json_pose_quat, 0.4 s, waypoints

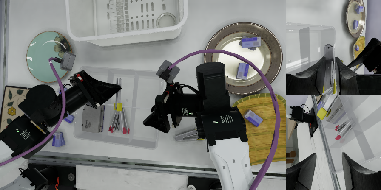R 255 -105 154, 2 95 -31, 56 -27 -78, 47. L 330 -1 157, 58 -63 -52, -5 -67 74, 17. Camera 298 -197 707, 2 20 -98, 1 -98 -20
{"right": {"position": [0.255, -0.105, 0.154], "rotation": [0.558, -0.776, -0.233, -0.181], "gripper": 0.047}, "left": {"position": [0.330, -0.001, 0.157], "rotation": [0.396, 0.867, 0.101, 0.286], "gripper": 0.017}}

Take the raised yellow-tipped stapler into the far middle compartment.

{"right": {"position": [0.195, -0.176, 0.097], "rotation": [0.370, -0.742, -0.537, -0.156], "gripper": 0.056}, "left": {"position": [0.340, 0.013, 0.113], "rotation": [0.114, 0.948, 0.000, 0.298], "gripper": 0.001}}
